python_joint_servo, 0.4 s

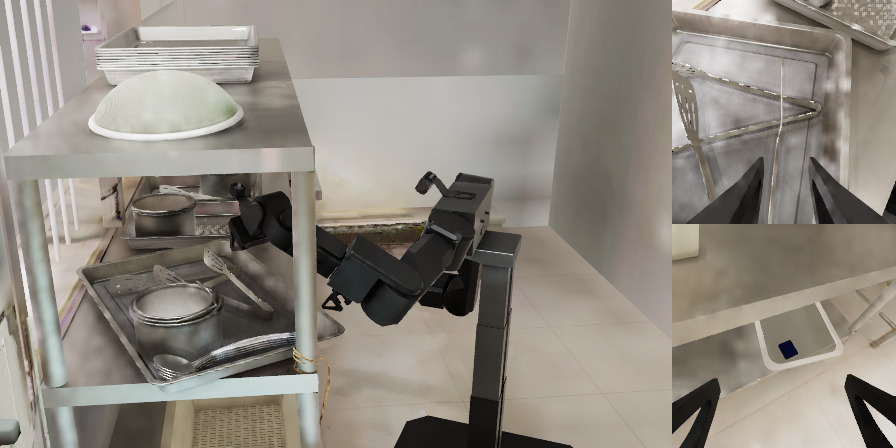R joints -5 10 0 -85 -1 1 34, 601 -280 -389, 83 -9 -55, 0 -99 15, 100. L joints 109 -85 -77 76 107 -32 -83, 504 526 123, 63 -34 -70, -46 -89 1, 34. Torso joints 120. Base. Camera -246 1908 740, 33 -88 -34, -94 -35 0
right.servo_j([-0.086, 0.169, -0.001, -1.481, -0.014, 0.013, 0.588])
right.gripper.move(0.100)
left.servo_j([1.911, -1.492, -1.352, 1.328, 1.860, -0.557, -1.442])
left.gripper.move(0.034)
torso.move(0.120)
base.move(0.000, 0.000, 0.000)

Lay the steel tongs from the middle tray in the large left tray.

right.gripper.move(0.099)
left.servo_j([1.914, -1.491, -1.350, 1.331, 1.861, -0.557, -1.443])
